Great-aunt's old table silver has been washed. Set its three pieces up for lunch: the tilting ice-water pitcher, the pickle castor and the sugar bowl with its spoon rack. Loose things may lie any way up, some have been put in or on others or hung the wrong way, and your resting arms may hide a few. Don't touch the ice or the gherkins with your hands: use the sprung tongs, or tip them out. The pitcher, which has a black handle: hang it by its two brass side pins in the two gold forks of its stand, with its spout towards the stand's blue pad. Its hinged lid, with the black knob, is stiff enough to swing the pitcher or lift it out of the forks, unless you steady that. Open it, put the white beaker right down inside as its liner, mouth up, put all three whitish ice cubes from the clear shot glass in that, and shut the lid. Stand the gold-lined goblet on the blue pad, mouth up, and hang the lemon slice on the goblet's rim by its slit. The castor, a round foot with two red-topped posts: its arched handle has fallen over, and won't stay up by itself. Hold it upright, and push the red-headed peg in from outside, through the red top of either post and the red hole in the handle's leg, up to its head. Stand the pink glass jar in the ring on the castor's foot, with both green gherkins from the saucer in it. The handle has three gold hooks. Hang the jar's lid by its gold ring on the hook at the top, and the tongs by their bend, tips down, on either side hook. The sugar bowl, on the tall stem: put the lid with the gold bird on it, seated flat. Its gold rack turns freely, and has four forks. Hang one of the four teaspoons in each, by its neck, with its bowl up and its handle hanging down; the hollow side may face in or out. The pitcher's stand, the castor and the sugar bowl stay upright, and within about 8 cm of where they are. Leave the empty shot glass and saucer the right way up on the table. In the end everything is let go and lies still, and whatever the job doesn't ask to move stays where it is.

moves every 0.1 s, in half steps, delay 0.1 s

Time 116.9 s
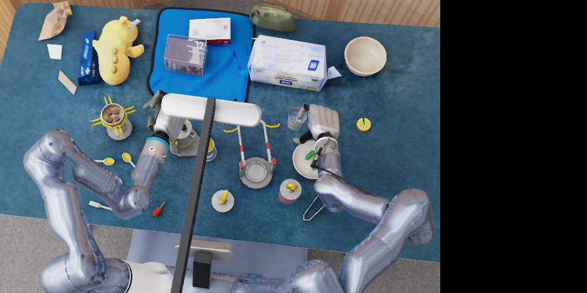C571 R551851386434574513522503598058e592769304 L455830390475594524566499575027e410763343

R556504515502516502500
R575506517502518502500
R571508517502520504500
R573508517502522504500
R556508513502518504500
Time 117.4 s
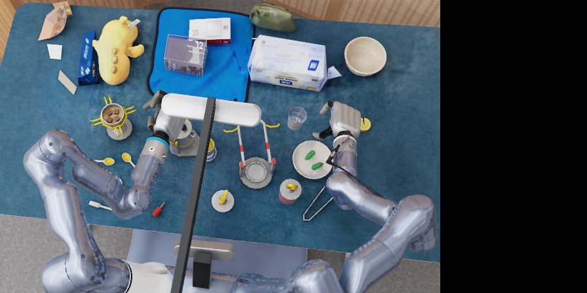C571 R567852390435572524536502593058e594770301 L455830390475594524566499575027e410763343

R556510511502520504500
R562512512502524504500
R545508508502518502500
R539508509502516504500
R544512511503520506500
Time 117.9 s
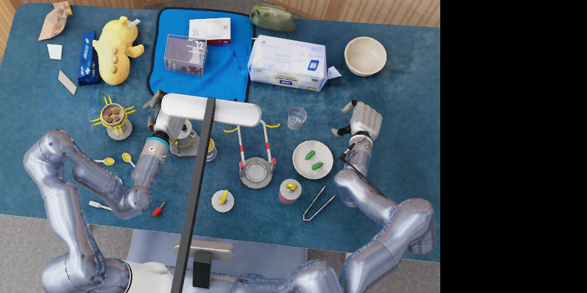C571 R580855392439570536551501586058e593773300 L455830390475594524566499575027e410763343

R556514509502526504500
R549514508504524503500
R539512509504520503500
R535514510504518503500
R531514508502518504500
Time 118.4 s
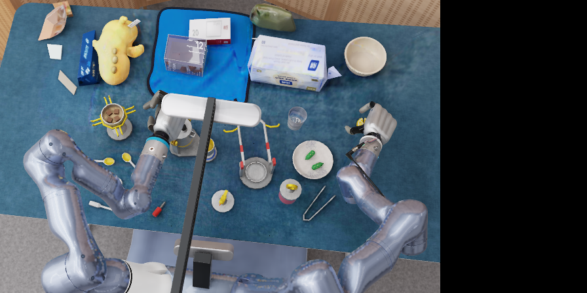C571 R592858394445568549566500575058e591778301 L455830390475594524566499575027e410763343

R527514507502516504500
R523512507502512504500
R519512506502510502500
R509508505502506502500
R505508505
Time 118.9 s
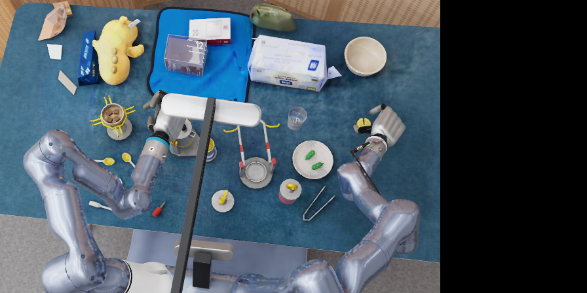C571 R599862395449566556574500567058e589782302 L455830390475594524566499575027e410763343

R507508505500504502500
R507510505500506502500
R502510504
R502512504502504502500
R501508504
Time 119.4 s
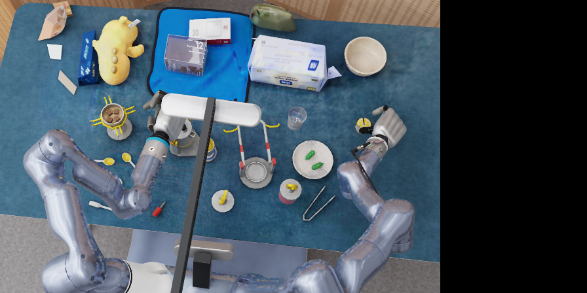C571 R601864396451565558577501564058e587784303 L455830390475594524566499575027e410763343

R498504502
R496500502
R496500502
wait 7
R502508500
R504516499
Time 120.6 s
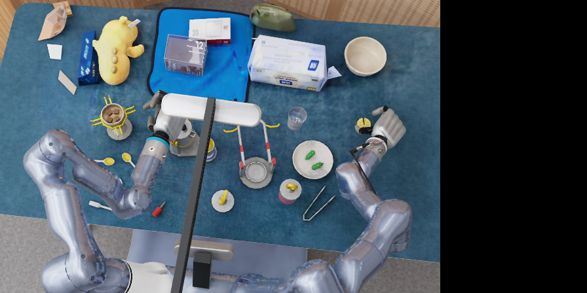C571 R601865396451564559577501563058e586786303 L455830390475594524566499575027e410763343

R502520500
R500520500
R500518498
R500518498
R502512498
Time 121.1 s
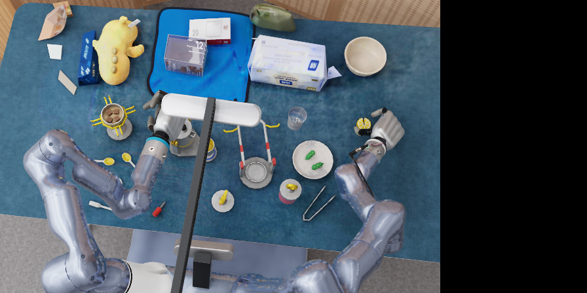C571 R602869396451564559578501563058e583789303 L455830390475594524566499575027e410763343

R500514498
R502514498
R500514498
R498508500500500498484
R498506500500500498484
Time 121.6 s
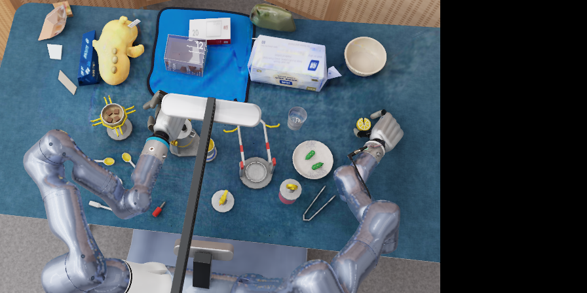C571 R602872396451564559578501563054e581791304 L455830390475594524566499575027e410763343

R500504500500500500460
R502502500498500500462
R502500498498500500467
R500500498500500500467
R502502498500500500467
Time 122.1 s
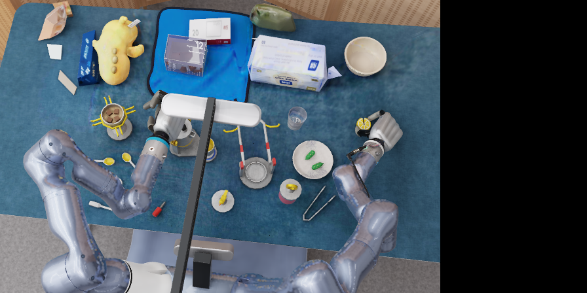C571 R601873397451564559578501563039e581791304 L455830390475594524566499575027e410763343

R504502498
hold
hold
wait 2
R498482498
R496462499498502502490
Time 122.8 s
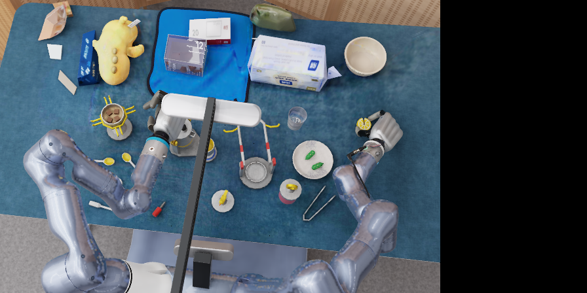C571 R601872396451564559577501563039e582790304 L455830390475594524566499575027e410763343

R486448498494510515490
R473444495489518528490
R464444499490520534490
R462446501490518534490
R463452497490518532490
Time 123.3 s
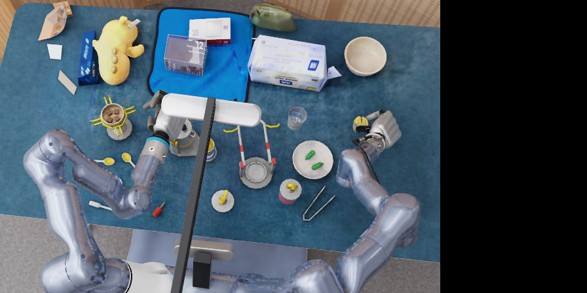C571 R596862394447561559582521553039e588778305 L455830390475594524566499575027e410763343

R464452499490520532490
R461456497488520532490
R459456497490520532490
R453460496490522530490
R447462495490524530490
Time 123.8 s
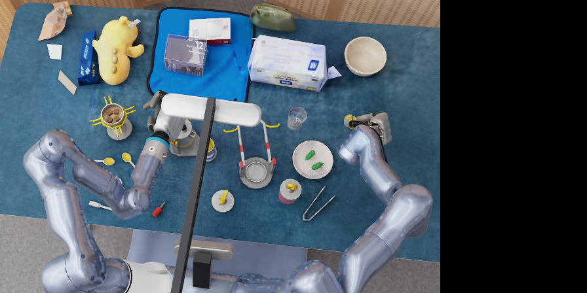C571 R587852391442552563580549534039e590767308 L455830390475594524566499575027e410763343

R439464494491524527490
R438466490491526525490
R430470489489526526490
R428472491491526523490
R451482496494516515490
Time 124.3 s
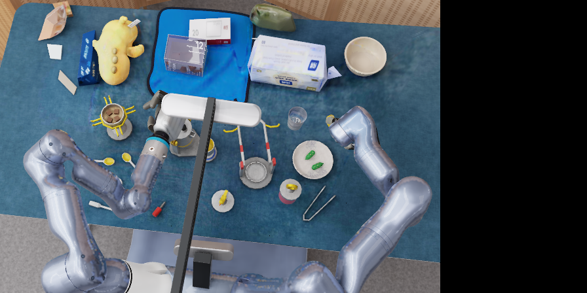C571 R570843388447544573571570508039e586762313 L455830390475594524566499575028e410763343

R449486492494514513490
R440484489494522515490
R438486492494516515490
R440488491494516513490
R436486490494524515490
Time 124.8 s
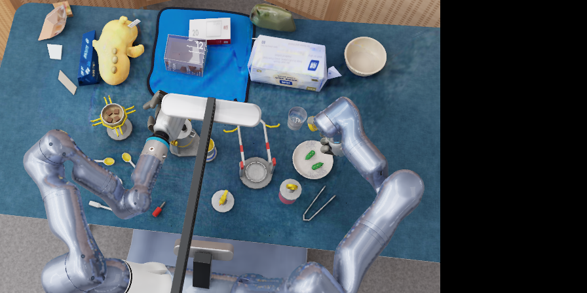C571 R559841386453543577563577495039e582761316 L455830390475594524566499575028e410763343

R434486490494518513490
R436488490494516513490
R432488490494520513490
R432490488494518513490
R430490489495520511490
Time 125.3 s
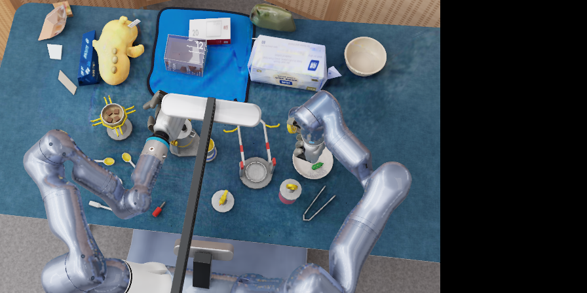C571 R543838383464543583551583479039e576762321 L455830390475594524566499575028e410763343

R428492487493522511490
R426492487494518513490
R432492488494520513490
R428492487494522515490
R432492488494518513490
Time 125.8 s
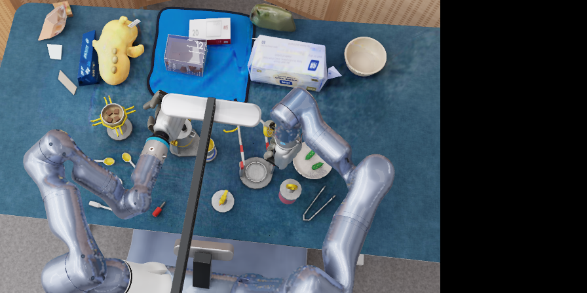C571 R527836380477544587537586466039e568764325 L455830390475594524566499575028e410763343

R434494488494520513490
R430494489494524515490
R438496490496516515490
R440496491496520515490
R432496490494526519490
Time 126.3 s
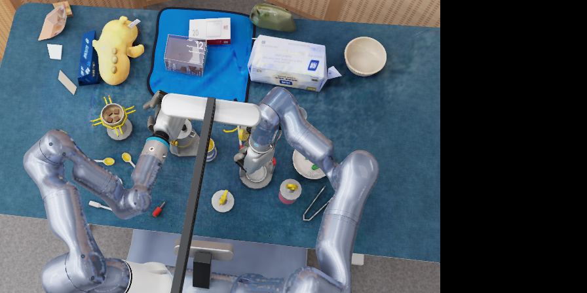C571 R512835377489547588519588456039e561766328 L455830390475594524566499575028e410763343

R442496491496516515490
R451498494498518514490
R445500493496526519490
R432502490495526525490
R438504492495528525490
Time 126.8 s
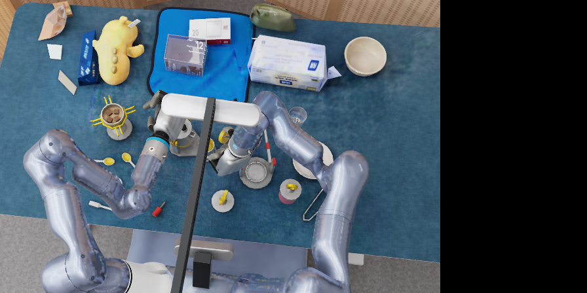C571 R498835375501550587496587451039e557770328 L455830390475594524566499575028e410763343

R449508494497530527490
R455510496499528526490
R466512498499528526490
R470514500500526528490
R478516503502526528490
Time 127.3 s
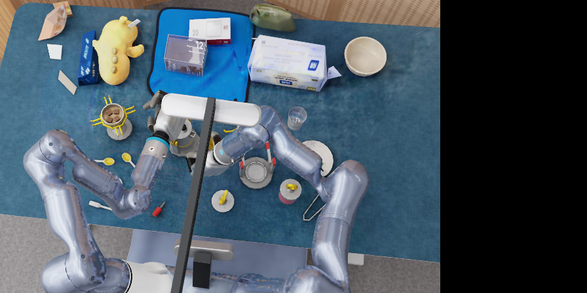C571 R488838374512553584464581454039e559780325 L455830390475594524566499575028e410763343

R480518503501528526490
R480518501499528526490
R480518499499524524490
R488512500500516516490
R490510501502512512490
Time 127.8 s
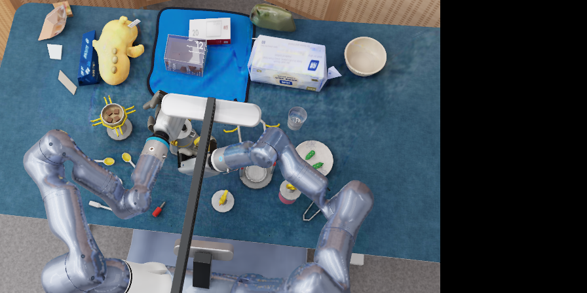C571 R484843374519557580438570465039e563792317 L455830390475594524566499575028e410763343

R490510501502512512490
R490512499500512512490
R492512499499508508490e507500495
R496512501e510492503
R500510502
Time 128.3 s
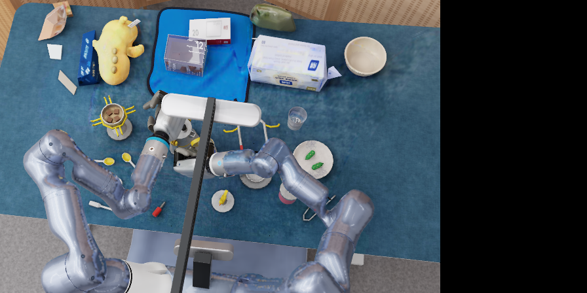C571 R482846374521559578429564471039e564796313 L455830390475594524566499575028e410763343

R498504502
hold
hold
hold
R498512498
R500522498
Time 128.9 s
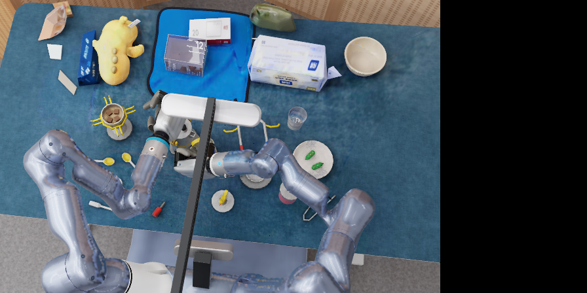C571 R482847374521558578429564471039e564796313 L455830390475594524566499575028e410763343

R504528498
R504524501
R502520500e507492505
R502516500e507486507
R502514502
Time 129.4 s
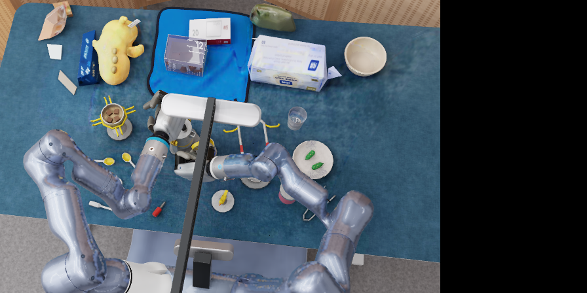C571 R482852374521559578429564471039e564797312 L455830390475594524566499575028e410763343

R500514502
R500510500
R500510500
R500512500e503490506
R502510500e505486509
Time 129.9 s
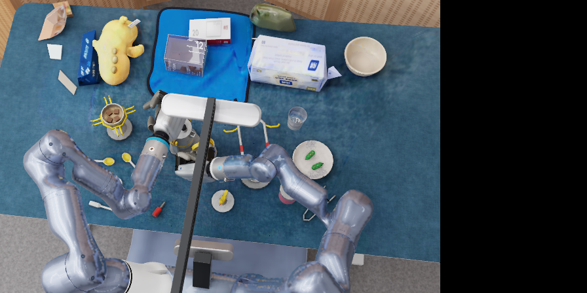C571 R482855374521558578429564471039e564796312 L455830390475594524566499575028e410763343

R502502502498500500514
R500500502498500500509
R500500502500500500509
hold
hold
